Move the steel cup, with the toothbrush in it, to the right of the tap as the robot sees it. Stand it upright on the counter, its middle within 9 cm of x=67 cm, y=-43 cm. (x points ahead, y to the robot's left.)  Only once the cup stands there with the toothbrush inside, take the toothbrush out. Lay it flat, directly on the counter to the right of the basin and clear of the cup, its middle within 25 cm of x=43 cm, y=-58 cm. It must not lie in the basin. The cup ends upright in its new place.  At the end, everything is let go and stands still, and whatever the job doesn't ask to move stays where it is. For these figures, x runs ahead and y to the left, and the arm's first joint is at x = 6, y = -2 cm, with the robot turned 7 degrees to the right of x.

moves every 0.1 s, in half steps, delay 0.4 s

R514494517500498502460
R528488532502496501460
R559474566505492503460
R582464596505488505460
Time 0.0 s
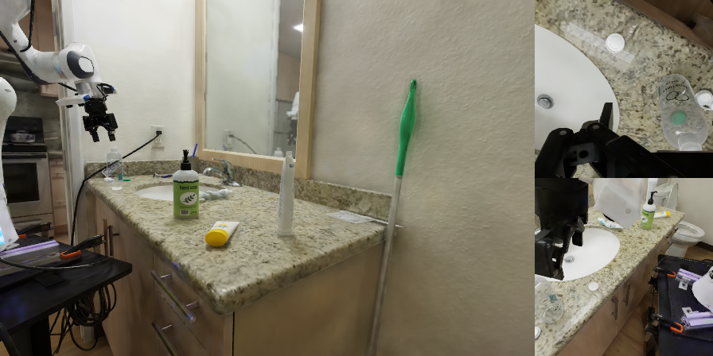C508 R343514517513598513408507537088e328404398

R604464626506486507467
R615472648506486507476
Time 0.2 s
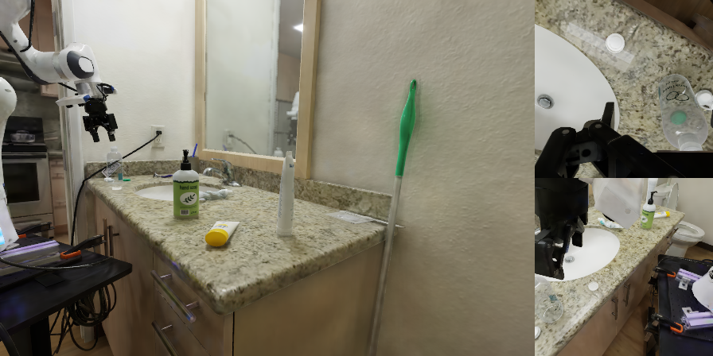C508 R343513517513598513408507537081e329404398

R612492663504484509485
R607508674504482509495
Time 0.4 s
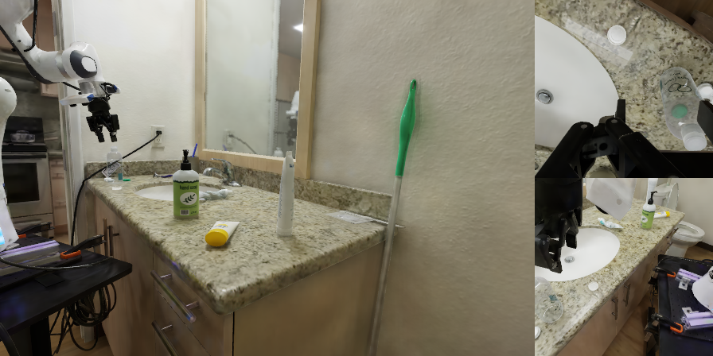C508 R346512520512598515407506536062e330404400

R600526682505480511500
R595536685507480511500
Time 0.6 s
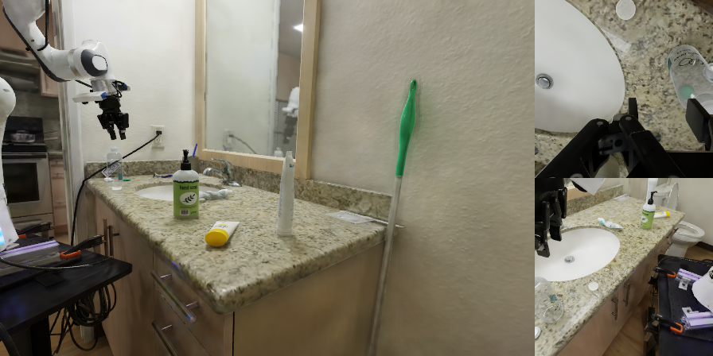C508 R354508528511598518406504534044e332404405

R592542688507480511500
R590546688509482510500
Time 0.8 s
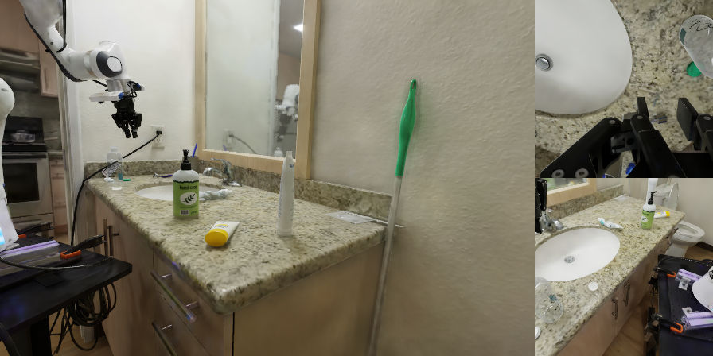C508 R362507538509598520405503531033e337405414

R584544682509482510500
R580542672507484511500
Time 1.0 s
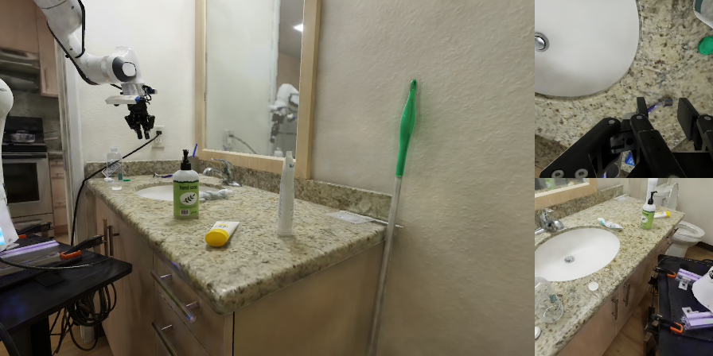C508 R369508549506598521404501526034e342408424

R568536648505486511500
R559528630504486509500
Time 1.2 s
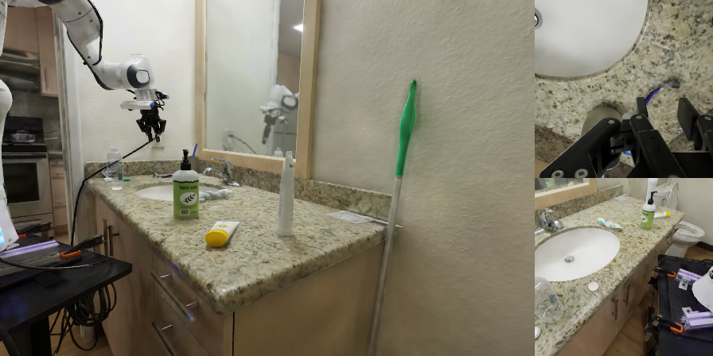C508 R376511561504597523403498522034e348413434

R545518602504488507500
R534510582504490507500
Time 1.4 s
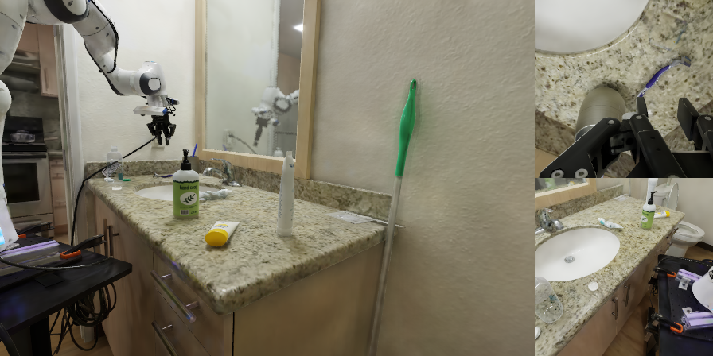C508 R382515573501597526402496519034e353419444

R519502555501494506500
R509494537501494506500
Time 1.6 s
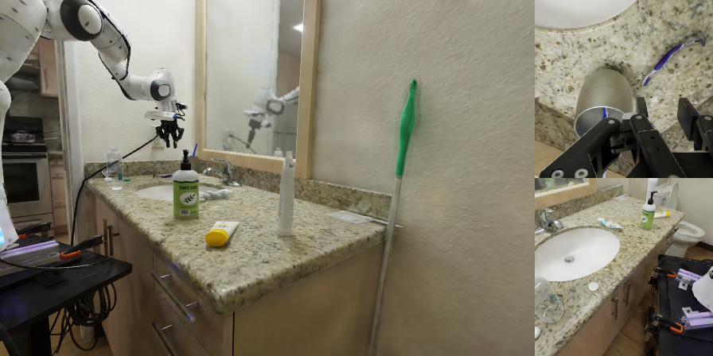C508 R387518582499596527401495516034e358427452

R501492522501496504500
R499490515499496504500
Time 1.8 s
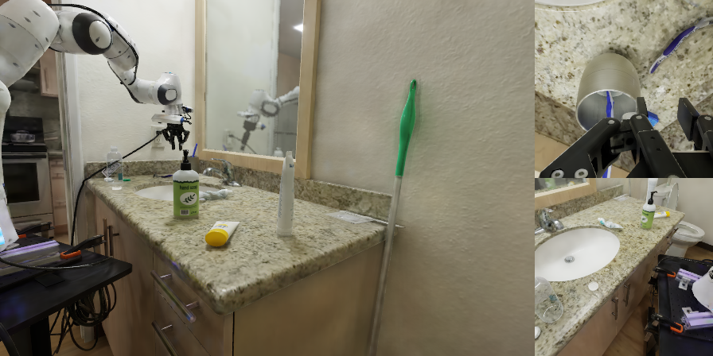C508 R390520588498596527401494514034e360433457

R498492509
R498492509
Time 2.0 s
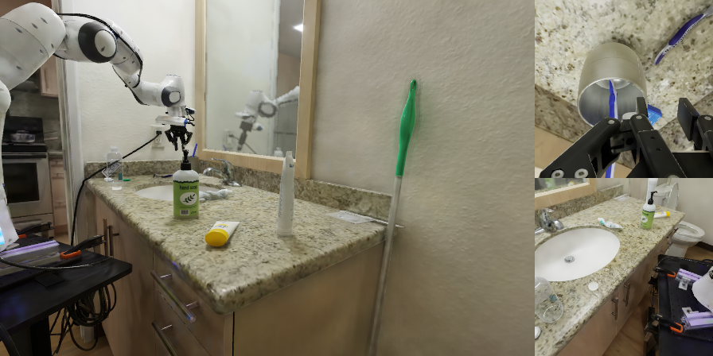C508 R392521592497596528401493513034e362437460

R500494508
R499498506
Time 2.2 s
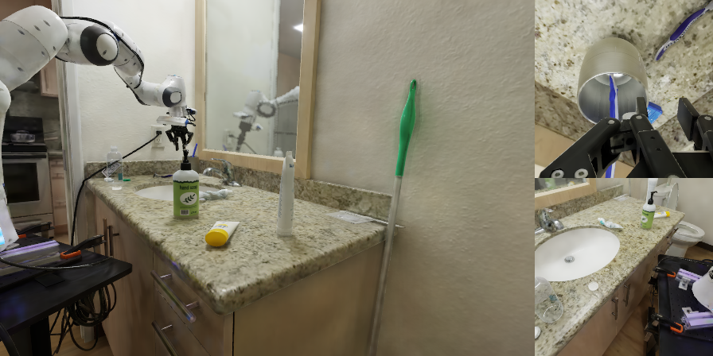C508 R392521593497596528401493513034e362438461

hold
hold
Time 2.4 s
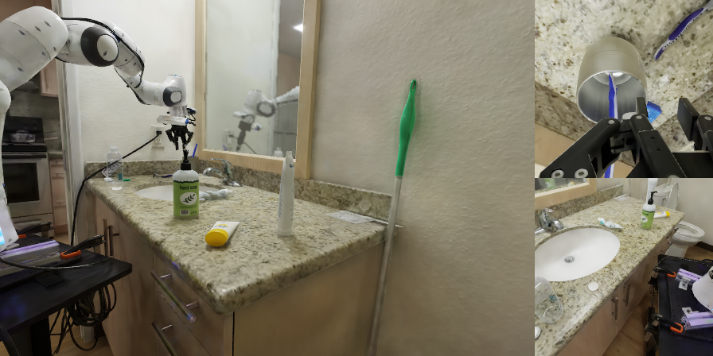C508 R392520593496596528401492512034e362439461

hold
hold
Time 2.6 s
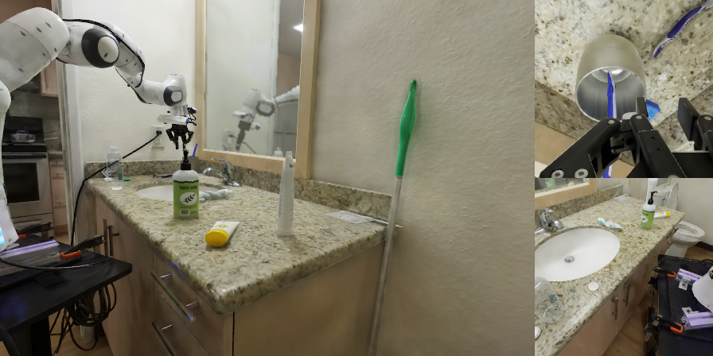C508 R392520594495596528401491512034e362439461

hold
hold
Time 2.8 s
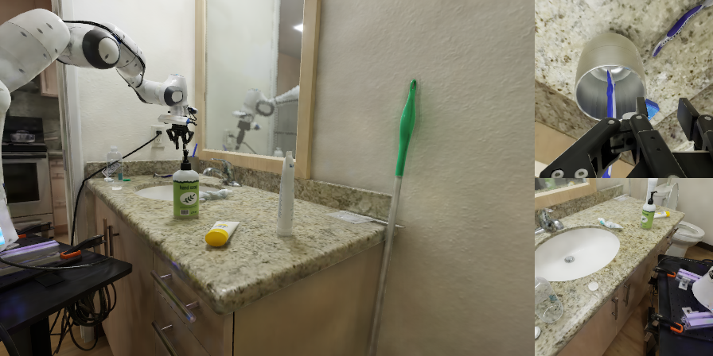C508 R392520595495596528401491511034e362440462

hold
hold
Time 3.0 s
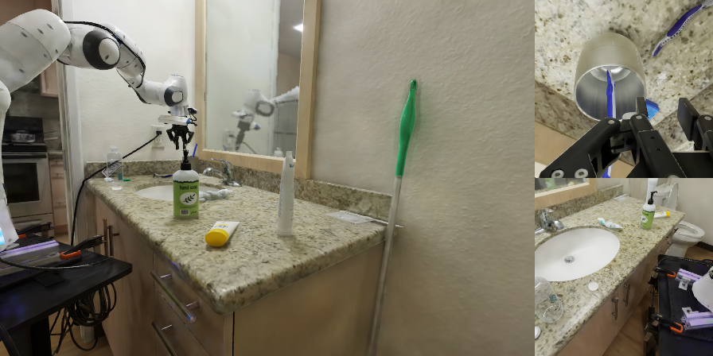C508 R392520595494596528401491511034e363440462

R501498496
R508512498500496500500
R517526502500490500500
R518544506500490500500
R515556513500492500500
R509562520
R502560526
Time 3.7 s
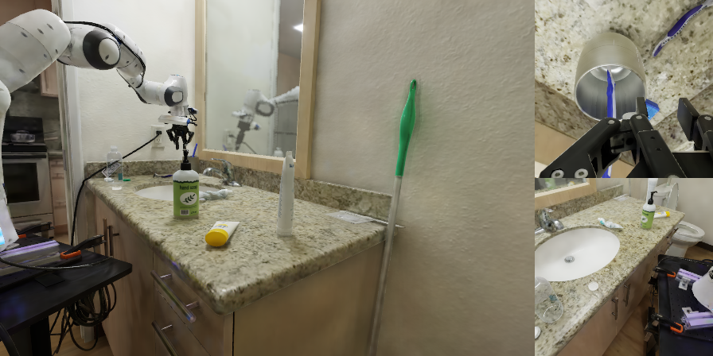C508 R392520595494596527401491510034e363441462

R500546527
R502534526506500499500
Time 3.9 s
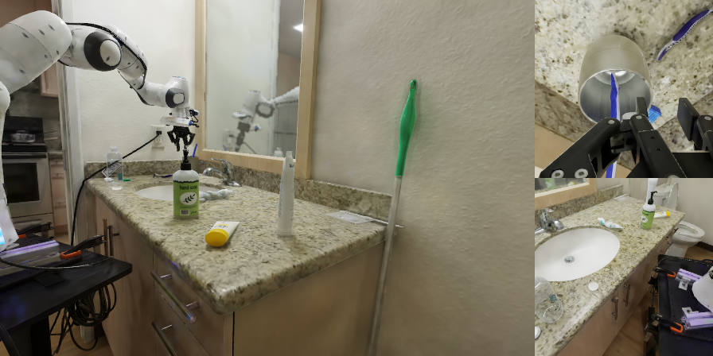C508 R393523594494596527401491508034e364442462

R504518524505500497500
R503508522505500497500
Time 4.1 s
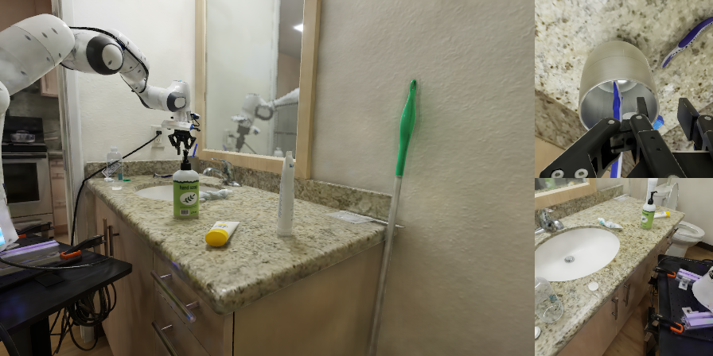C508 R394528594493596525401491507034e365444464

R502504518505500497491
R502502516505500497491
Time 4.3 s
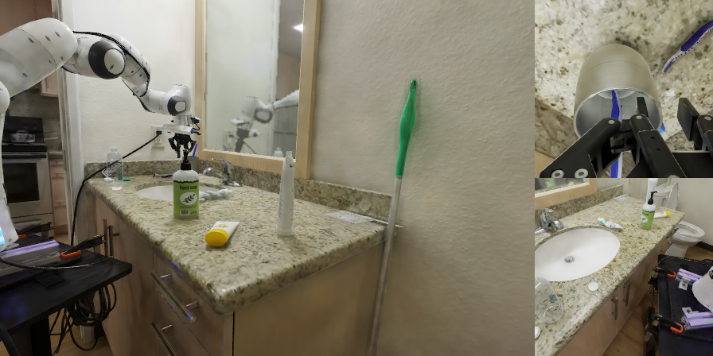C508 R394532595492596525401490506034e365446465

R502504516505500497488
R504504516505500497495
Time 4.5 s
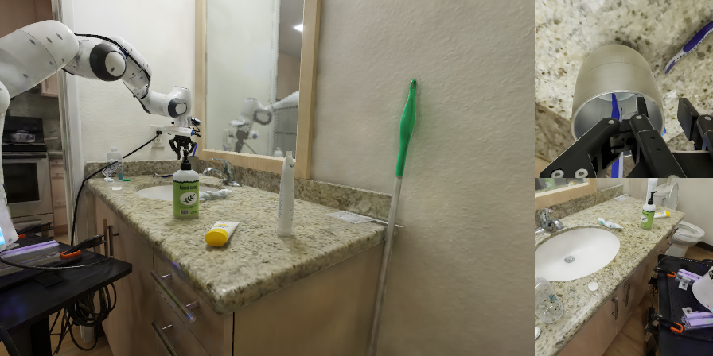C508 R394533595491596525401489506034e365447465

R503506512503500497475
R502506508501500498479
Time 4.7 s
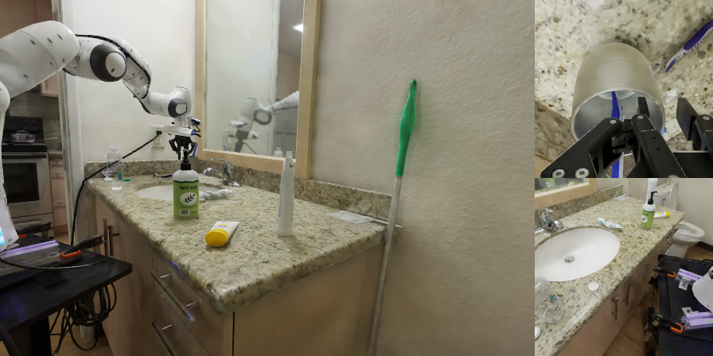C508 R394533596491596526401489506029e365448466

R501504506501500498480
R502500501500500498489
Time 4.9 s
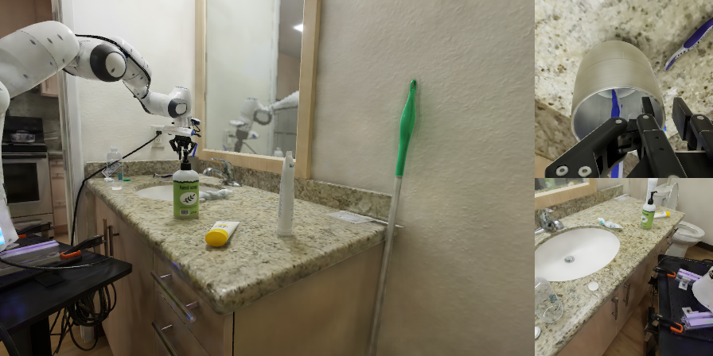C508 R394533596492596527401490506023e365448466

R504500499500500498494
R504500499500500498494
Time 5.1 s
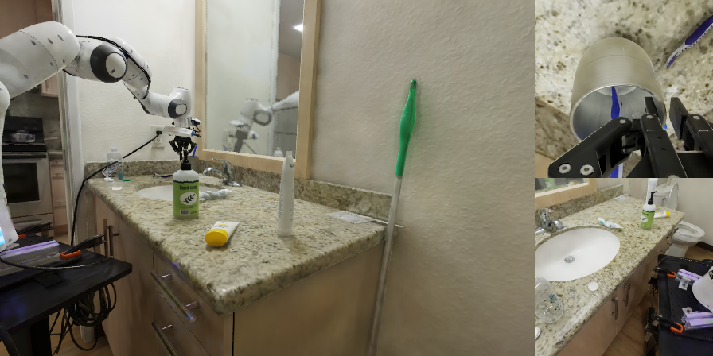C508 R394533597492596527401490506015e365448466

R504500499500500498494
R504500499
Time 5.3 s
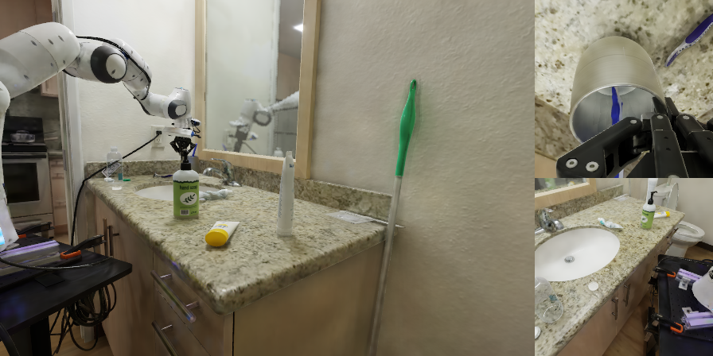C508 R394534598492596528401490506006e365449466

R504500499
R504500499
hold
R501484498
R501468498
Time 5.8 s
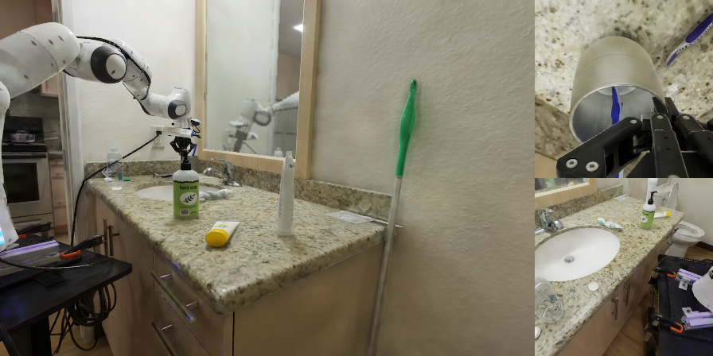C508 R394534598492596528401490506006e365449466

R500450498
R497434497
R496434491
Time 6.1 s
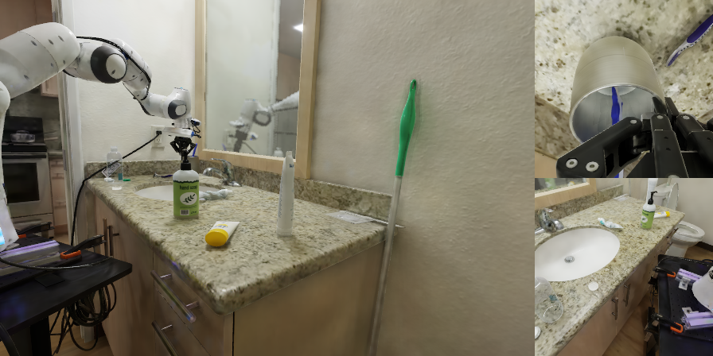C508 R394534598493596528401491506006e365449466

R493436487
R492454483
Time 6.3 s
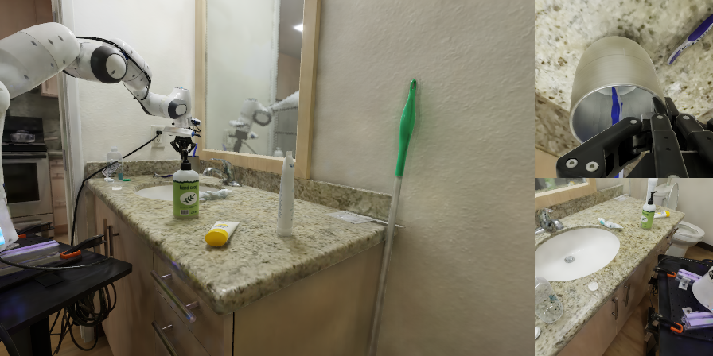C508 R394532598493596529401491506006e365449466

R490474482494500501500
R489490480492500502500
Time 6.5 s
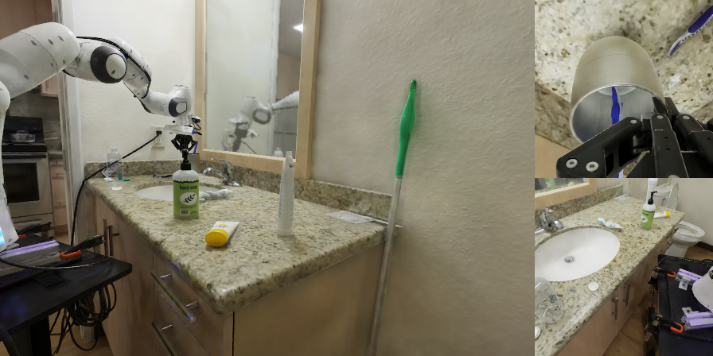C508 R395529599493595530401491506006e365449466

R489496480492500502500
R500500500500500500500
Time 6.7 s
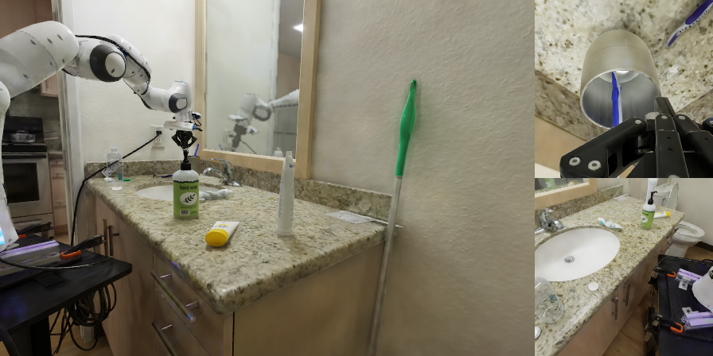C508 R395524600494595530400492505000e365448466

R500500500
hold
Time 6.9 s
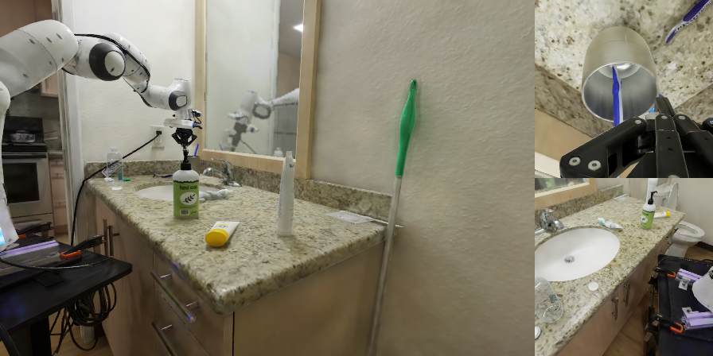C508 R395523600494595530400492505000e364447465

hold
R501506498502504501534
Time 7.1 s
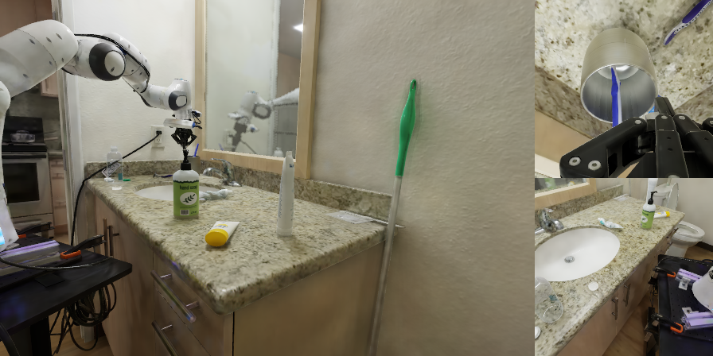C508 R395523600494595530400492505000e364447466

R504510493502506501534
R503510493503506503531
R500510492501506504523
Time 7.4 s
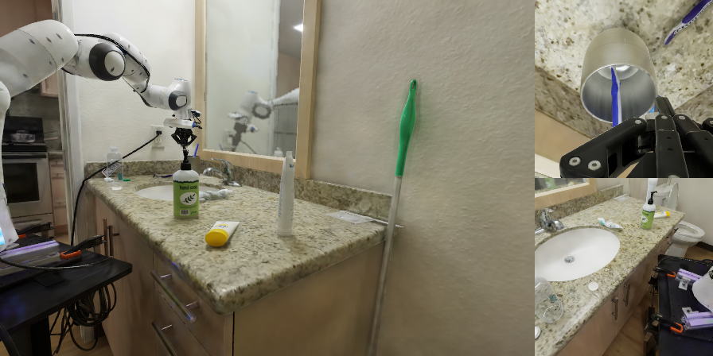C508 R395523600494595530400492505000e364447466

R497522497501506504514
R494534501501504504505
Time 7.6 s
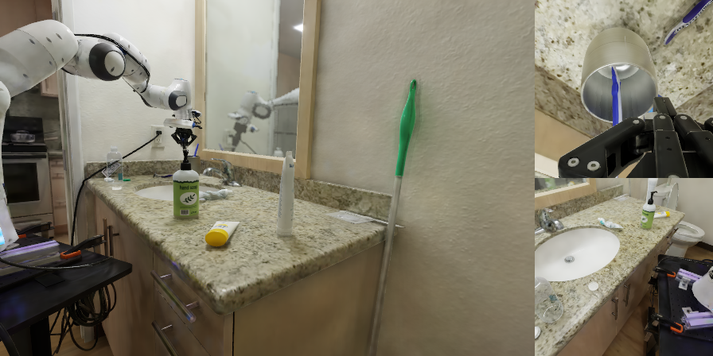C508 R395523600494595530400492505007e364447466

R494548508
R493558512
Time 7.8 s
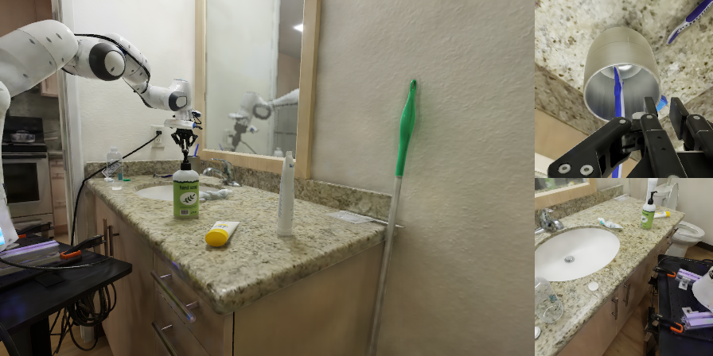C508 R396524600495595531400493505024e365447465

R491550514
R493538514
